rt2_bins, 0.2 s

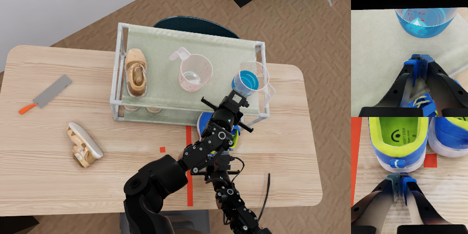R 237 -68 18, 67 0 -74, 0 -100 0, 0. L 389 -87 200, 70 -44 -56, -54 -84 -1, 0. Camera 155 199 864, 27 -17 -95, -2 -99 17

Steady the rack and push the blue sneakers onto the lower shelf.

0 142 132 132 128 128 119 255 128 128 128 128 127 128 255
